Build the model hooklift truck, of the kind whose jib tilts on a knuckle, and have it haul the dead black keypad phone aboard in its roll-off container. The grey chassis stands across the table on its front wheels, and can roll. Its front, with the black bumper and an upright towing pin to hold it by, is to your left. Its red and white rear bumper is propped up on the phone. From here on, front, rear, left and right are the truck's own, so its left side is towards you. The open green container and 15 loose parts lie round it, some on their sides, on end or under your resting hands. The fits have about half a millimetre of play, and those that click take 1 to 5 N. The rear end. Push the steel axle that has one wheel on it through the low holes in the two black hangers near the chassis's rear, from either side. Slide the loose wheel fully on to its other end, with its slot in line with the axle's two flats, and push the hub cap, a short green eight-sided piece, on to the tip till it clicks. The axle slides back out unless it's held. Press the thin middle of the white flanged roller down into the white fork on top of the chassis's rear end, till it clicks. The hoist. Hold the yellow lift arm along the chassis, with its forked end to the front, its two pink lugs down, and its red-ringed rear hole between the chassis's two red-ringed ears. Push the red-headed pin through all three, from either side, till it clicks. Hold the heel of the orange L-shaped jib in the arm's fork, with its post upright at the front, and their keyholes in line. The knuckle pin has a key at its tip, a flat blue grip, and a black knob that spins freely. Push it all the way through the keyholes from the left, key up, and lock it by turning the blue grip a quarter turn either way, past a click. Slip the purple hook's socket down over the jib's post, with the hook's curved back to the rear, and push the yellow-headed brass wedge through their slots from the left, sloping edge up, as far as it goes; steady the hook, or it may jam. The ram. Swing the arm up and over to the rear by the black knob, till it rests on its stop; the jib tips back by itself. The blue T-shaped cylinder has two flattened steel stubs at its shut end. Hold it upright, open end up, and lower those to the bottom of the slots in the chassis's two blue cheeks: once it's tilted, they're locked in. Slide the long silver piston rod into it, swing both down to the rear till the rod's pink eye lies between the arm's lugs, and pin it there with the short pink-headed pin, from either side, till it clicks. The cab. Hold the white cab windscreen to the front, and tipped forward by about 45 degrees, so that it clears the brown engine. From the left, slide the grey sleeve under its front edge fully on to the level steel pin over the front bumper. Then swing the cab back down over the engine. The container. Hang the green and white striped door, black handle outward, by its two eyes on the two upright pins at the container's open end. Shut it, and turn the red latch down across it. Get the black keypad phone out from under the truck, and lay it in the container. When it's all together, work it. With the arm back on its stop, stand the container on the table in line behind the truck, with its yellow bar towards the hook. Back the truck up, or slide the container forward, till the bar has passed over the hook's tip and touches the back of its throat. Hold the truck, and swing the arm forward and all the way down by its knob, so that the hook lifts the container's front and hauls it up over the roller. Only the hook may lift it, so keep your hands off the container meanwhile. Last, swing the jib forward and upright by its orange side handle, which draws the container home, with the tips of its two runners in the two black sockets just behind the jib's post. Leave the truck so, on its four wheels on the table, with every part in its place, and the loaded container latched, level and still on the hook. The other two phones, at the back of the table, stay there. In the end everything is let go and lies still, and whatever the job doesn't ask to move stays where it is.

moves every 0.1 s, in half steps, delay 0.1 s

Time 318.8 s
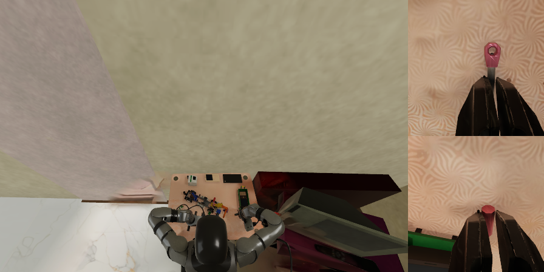C550 R566783317499599512405503469009e588702288 L493782305529596498484502401005e444714298

R487418486499494510492 L501436521505500483496
R471420478497488518492 L506450524507500475496
R465428476496486522492 L508462531508500471496
R455430482498484524492 L508464539512500470496
R447432488499484527492 L505468536512498472496
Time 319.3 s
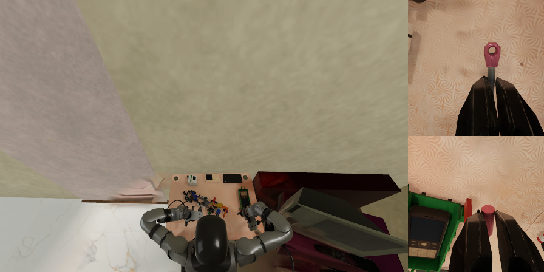C550 R563767314489599512407494463009e590694283 L493773311543590502487509401005e439708293

R442432493499482527492 L503468536512498472496
R436436499499482527492 L503468536514496473496
R430442506499482527492 L502468538514494471495
R429444510501484525492 L501468535512492470495
R425450517501484525492 L500468537512492470495
